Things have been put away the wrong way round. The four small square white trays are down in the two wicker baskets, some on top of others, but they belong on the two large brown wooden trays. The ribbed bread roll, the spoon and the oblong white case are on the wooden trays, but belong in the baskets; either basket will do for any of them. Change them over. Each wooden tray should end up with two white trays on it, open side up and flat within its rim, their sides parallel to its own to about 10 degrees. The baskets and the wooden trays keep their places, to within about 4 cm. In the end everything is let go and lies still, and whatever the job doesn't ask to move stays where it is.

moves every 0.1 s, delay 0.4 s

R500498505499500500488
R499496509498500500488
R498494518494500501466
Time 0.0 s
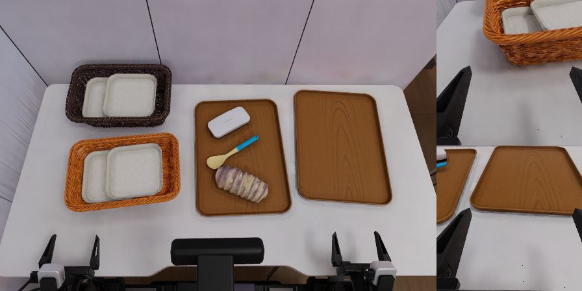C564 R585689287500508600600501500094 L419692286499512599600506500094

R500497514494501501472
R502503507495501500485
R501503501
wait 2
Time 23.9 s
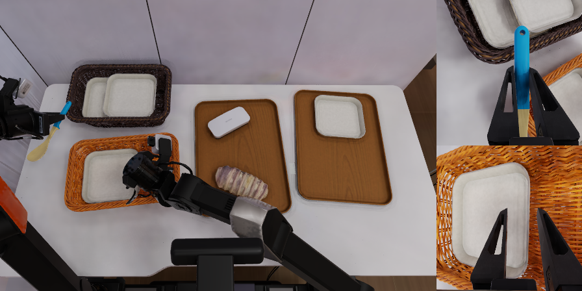C564 R451693332450564559583555510026 L403674358546568558588473462013

R497507499500500500474
R498503500500500500474
R499502500500500500488
hold
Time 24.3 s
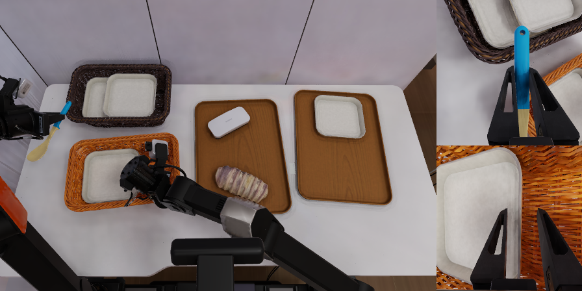C564 R449701332452566557584553509026 L403674358546568558588473462013

hold
hold
R501493500501500501498
R502487500501500502498
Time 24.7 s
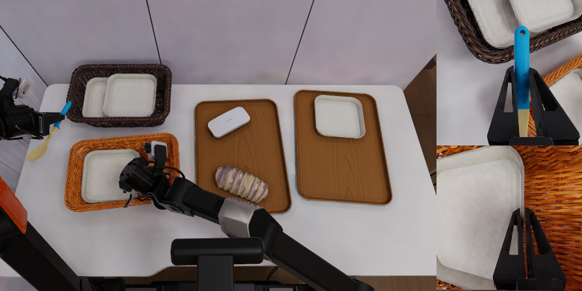C564 R448703332452566557584553509003 L403674358546568558588473462013

R502474500503500506498
R502461501504500509498
R510456500504500509498
R517456501505500508498
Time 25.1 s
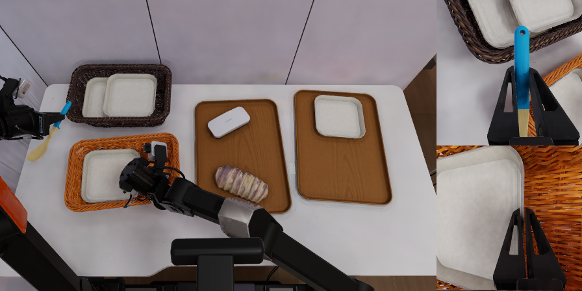C564 R448703332452566557584553509003 L403674358546568558588473462013

R518465501504500505498
R525472502502501503498
R533477503
R539478503501502500498
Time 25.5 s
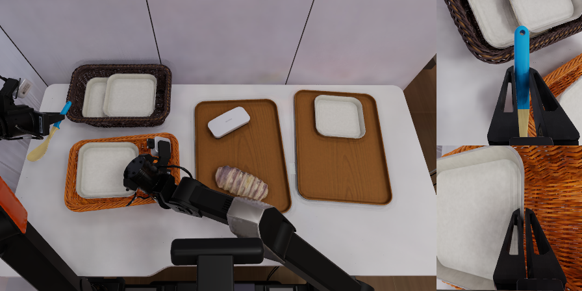C564 R450691332446559560579561511003 L403674358546568558588473462013

R527481503
R527485502501502500498
R533490501
R540491502500502498498
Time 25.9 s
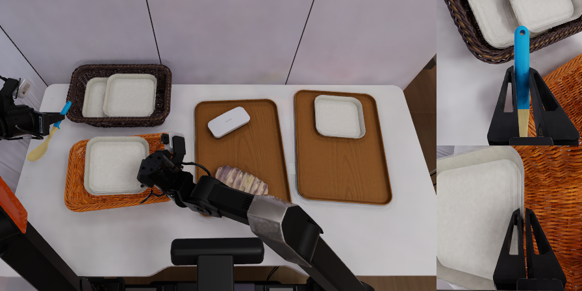C564 R459683332445557561577562512003 L403674358546568558588473462013

R529488503
R528490502500501500498
R534495501500501499498
R541497502500502498498
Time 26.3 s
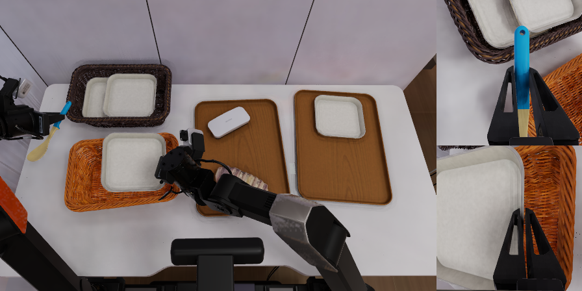C564 R471680332447558562579561511003 L403674358546568558588473462013

R528494502
R528495501501501500498
R533498501500501499498
R542500502
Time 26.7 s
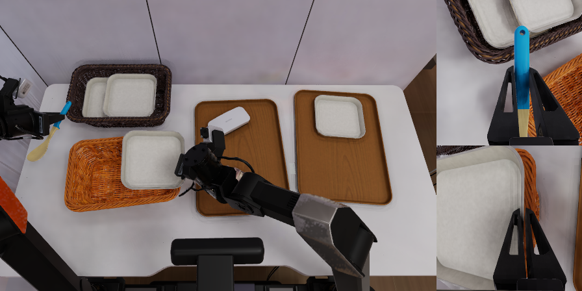C564 R483679333450559563581559509003 L403674358546568558588473462013

R529496502501501499498
R529497501501502499498 L502501498500501499490
R533499501500502499498 L505502497
R541502502 L505502496500502500490
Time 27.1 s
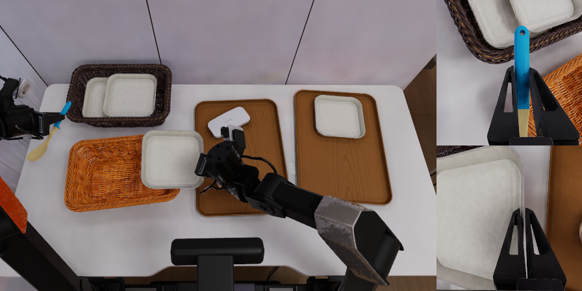C564 R494680333451561563582557508003 L403674358546568558588473462013

R528499502500501500498 L504500497
R528499501500502499498 L510499493500505500490
R533501501 L516501489499508500490
R541502501500502498498 L520503487499508499490
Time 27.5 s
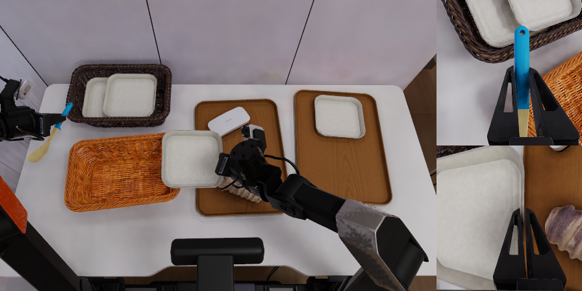C564 R506681334454562563583555507003 L403675358547567557588471461013

R528500501 L514502492499505499490
R527499500500502499498 L515501490499507500490
R533502500 L519502487500510500490
R541503501500502498498 L523503485499510499490
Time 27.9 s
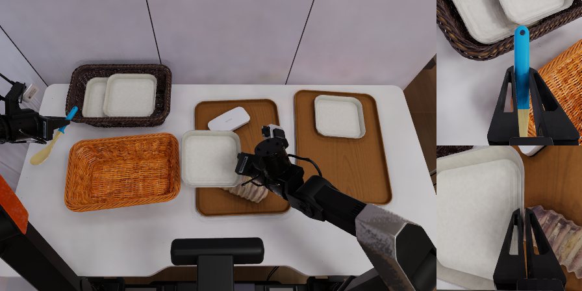C564 R518682334456564563584553505003 L407676355551568553584471455013

R528501501 L517502489499507499490
R527501501500502499498 L517502489499507500490
R532503500 L519503487499509500490
R540504501500503498498 L523504484499511499490
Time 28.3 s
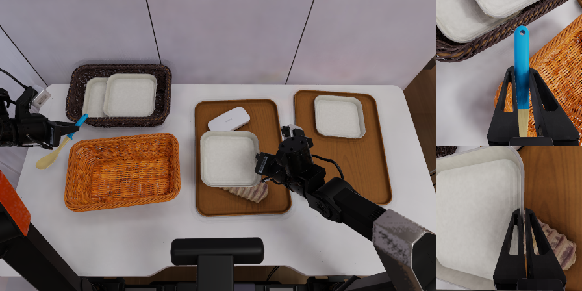C564 R530684335458565563586551504003 L413677351557568546579470446013

R528502500 L516502489499507499490
R527502500500502499498 L517502489499507500490
R532504500499501499498 L520503486499509500490
R531504500499503499498 L518503487499508500490
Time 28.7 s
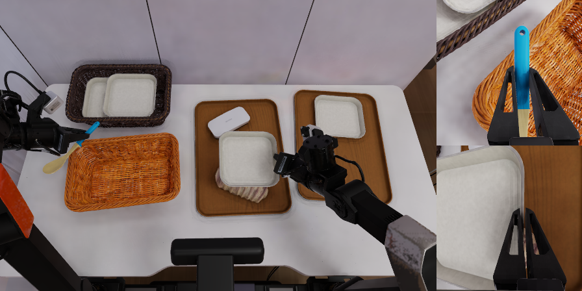C564 R542685336460566563587549503003 L420679347563568538572469438013

R527503500 L516502488499507500490
R527503500500501499498 L517502488499508500490
R532505500499503498498 L519503487499509500490
R531505500499502498498 L519504487499509500490
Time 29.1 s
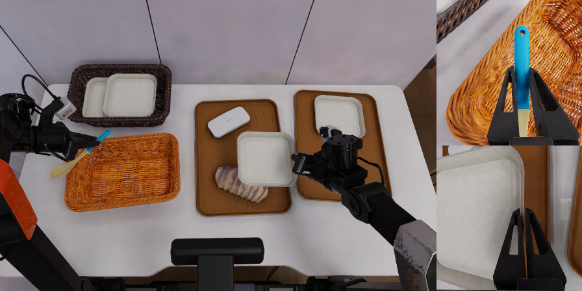C564 R553687336463567564588548501003 L427681343567568530564467431013

R531505500 L518504487499509500490
R531505500499502499498 L518503487499509500490
R532507500498503498498 L518503487498508500490
R531507500498502499498 L518504487498508500490
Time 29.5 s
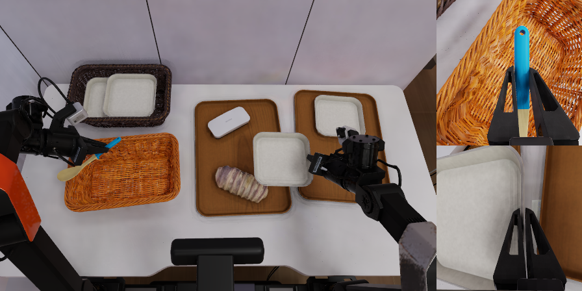C564 R564689336465569564589546500003 L433682339569569521556466425013

R531506501499502499498 L518505486499509500490
R531505502500503499498 L518505486499509500490
R530505502499502499498 L518505486499509501490
R531506501499502499498 L518504487499509501490
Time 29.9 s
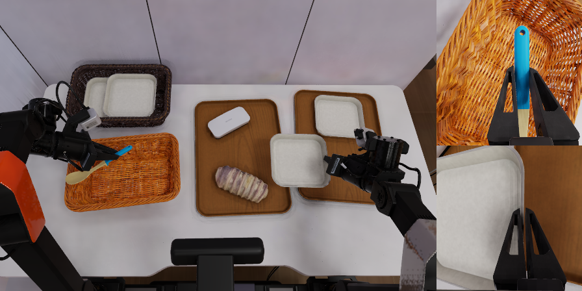C564 R576691336467570564590543498003 L440684335572569512547464419013

R532506502499502499498 L518505487499509501490
R531507501498502499498 L517506487499509501490
R531507501498502499498 L517507487498509500490
R530508501 L517508487498508500490
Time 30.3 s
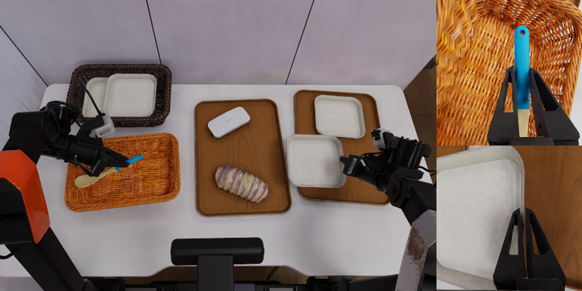C564 R588693337470571564591541497003 L447686330573569502537463415013

R519505501 L510506491499505501490
R517505501499502500498 L508506494499504501490
R518505501 L507506495500504501490
R519505501500502499498 L507507494500504500490
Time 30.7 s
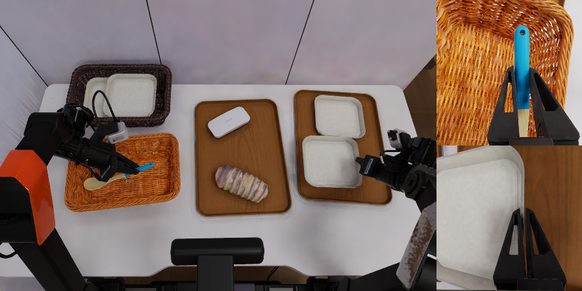C564 R599695338473572563592539495003 L453688326572569493527462411013

R511504500 L505505496
R509504500 L503505498
R510504500 L503505498499501501490
R510504501 L503505497
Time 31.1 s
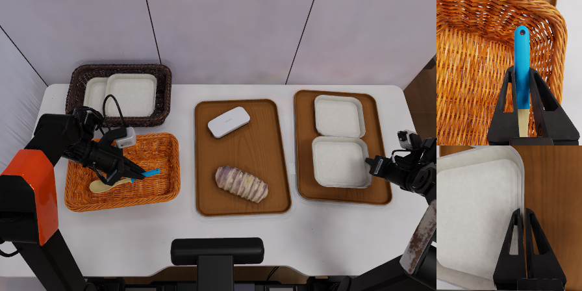C564 R606697338474573563592538493003 L456690323571569489523462410013

R508504501 L503505498500502500490
R507503501 L502504498
R506504500500500499498 L501505499
R505505500 L501505499
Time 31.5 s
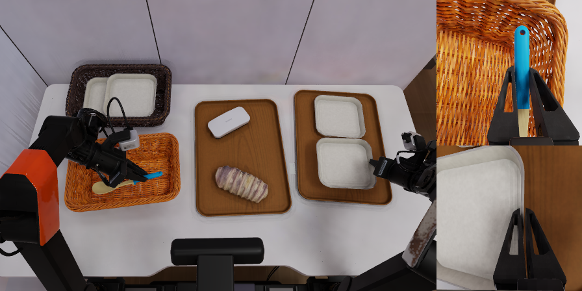C564 R610699338475574563592538492003 L458691322571569487521462410013

R504504500 L501504499
R503503499 L501503499
R502502499 L501502499
hold
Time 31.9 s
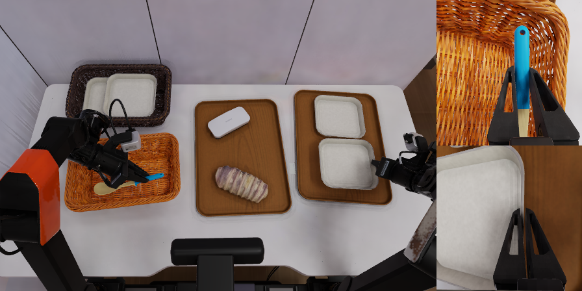C564 R612701338475574563593537493003 L458692322571569486520461410013

hold
hold
hold
hold
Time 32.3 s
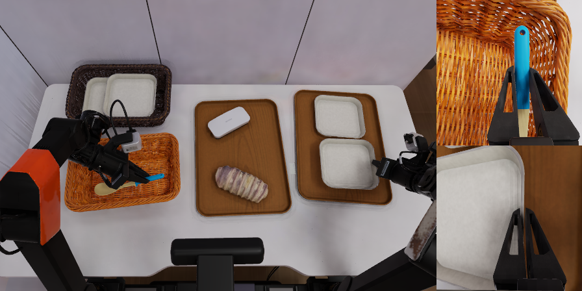C564 R612702338476574563593537493003 L458693322571569486520461410013

hold
R499506500500501503498 L500506502499501501490
R499513499500502505498 L500511503
R500520498499502504498 L500521503
R500523499 L499528502
R499518499 L499527500
R499513499 L499524499
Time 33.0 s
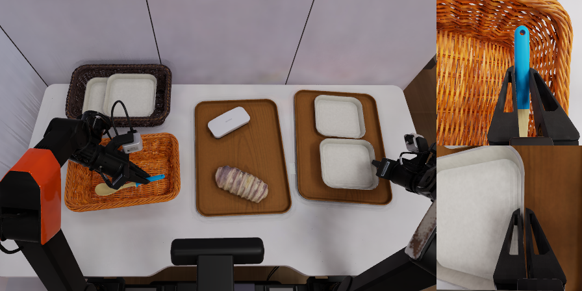C564 R612703338475573564592539493003 L458694322571569486520461410013

R499506500499500501519 L499517499
R499502501500500501519 L499512499
R500500500500500501512 L499506500500500501516
L499502500500500501516
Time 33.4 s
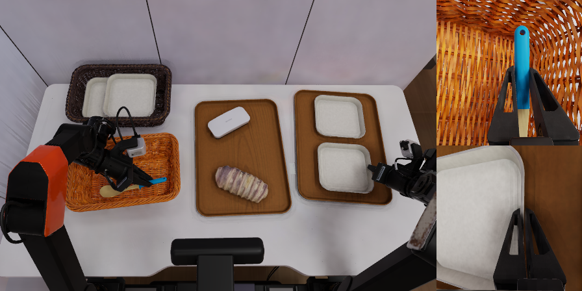C564 R613710338474573563591541491003 L459703323571569485519461410013

R503492500 L499500501500500500512
R505484499 L499499501
R500477500501496497500 L498492502
R492475499502493496500 L497486503
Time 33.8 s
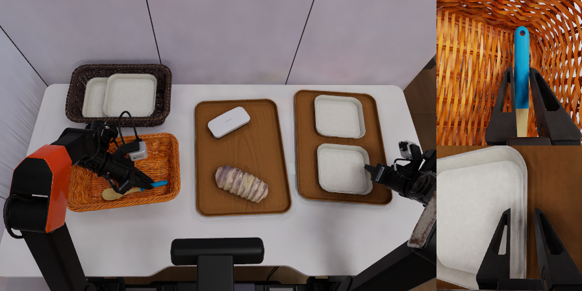C564 R612711338473572564591542491020 L458707323570570485519461410021

R482478497502490496500 L502475510502498500500
R475483497502488495500 L507468514504497500500
R479488498502491496500 L507474512504498500500
R478490498502491496509 L512475512505498500510
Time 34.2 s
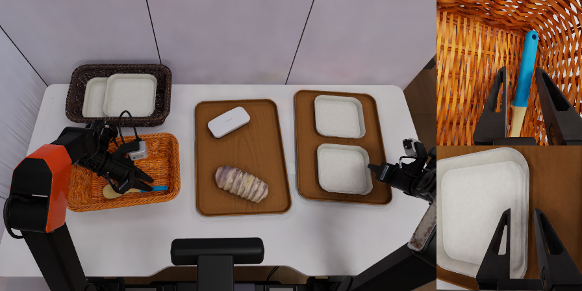C564 R613706337472573562591541493020 L458706323570570484519460410027

R473492496502489496509 L516474516505496500510
R476494496502491497505 L515478514506497499505
R474495496502491497532 L516480514506497499522
R467494496502489496532 L518479516506496500522
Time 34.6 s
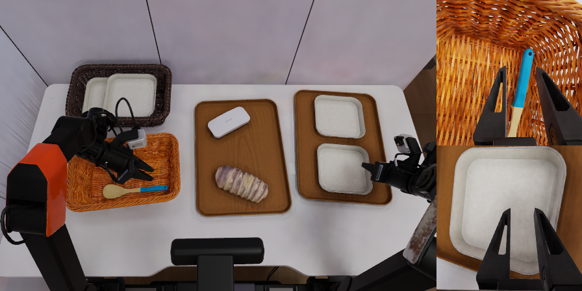C564 R605701336467573559593536507022 L460697327570570488523462410029

R462493495502487495540 L522479520508497500532
R462493495503487495536 L523481520507496500522
R462494495504487496523 L524485521506496500512
R462494495504487496508 L525489521506496500500
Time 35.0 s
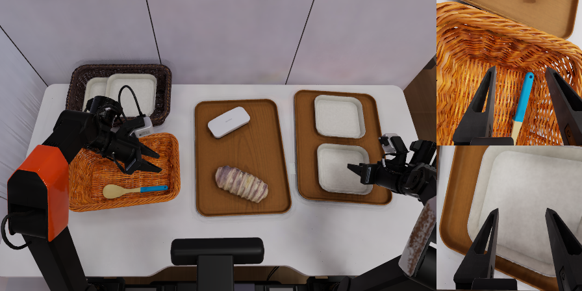C564 R595699334462574556593532519050 L466689333571571496528466410052

R463495495503488496500 L526495522506496500500
R463494495503488497500 L526498522506496500500
R463495495503488497500 L526501522505496500500
R463495496504488497500 L526504522505496500500
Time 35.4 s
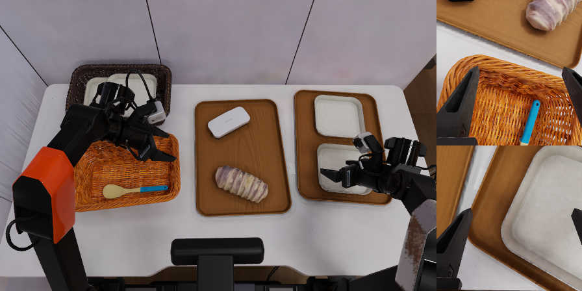C564 R580697332457574552589526537093 L474682341570571507535475410079

R462495496504487498500 L526507522504496501500
R462496495504487498500 L526510521504496501500
R463496495504488497500 L526513521504496500500
R463496496504488498500 L525516520503496500500
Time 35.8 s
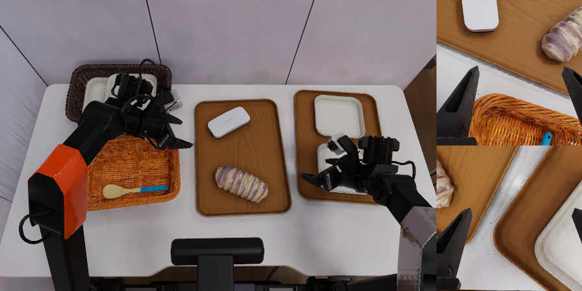C564 R566695331453574547583520552093 L484681350569570518541482411079

R463496496504488498500 L525517520503496501500
R463496497504488498500 L525517520503496501500
R462497497504488498500 L525519520503496501500
R462498498504488499500 L524521520503496501500
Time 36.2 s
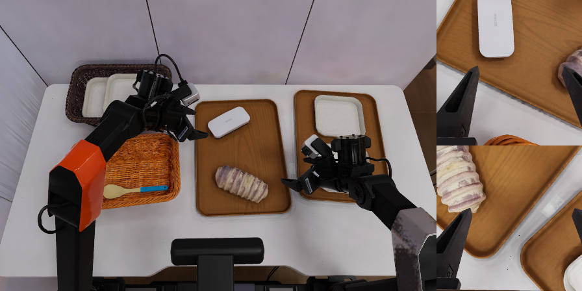C564 R551694328447574542573514566093 L493683359567569528548488413079

R464498497504489499500 L522522518502497501500
R469500498503490499500 L519521515501497502500
R475500498503492499500 L515518513501497502500
R480501499502494499500 L512516509
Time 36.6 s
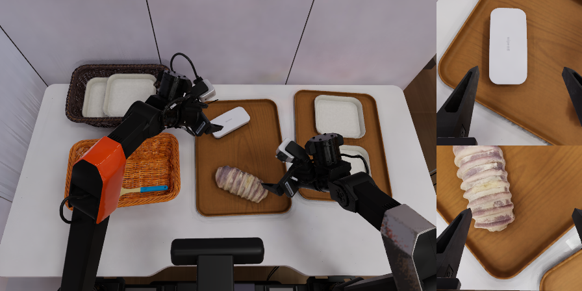C564 R537693327442573538562509578093 L502688367564568536553494416079

R483502498502495499500 L509515506
R486502499502495500500 L506512506500499501500
R488502499502496500500 L505509505
R490502500501497500500 L504508504
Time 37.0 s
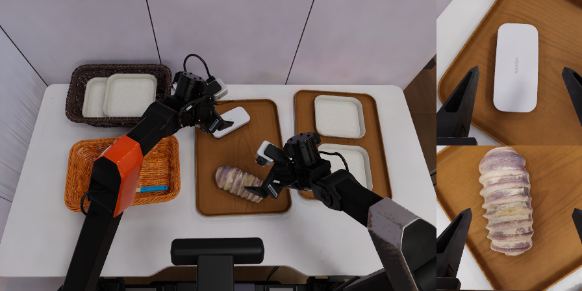C564 R526693326439572533552505585093 L509693373562567541557498418079

R492501499 L503506503
R494503500501498499500 L502507502499499501500
R494504500 L501507502
R495506499501498500500 L502508501
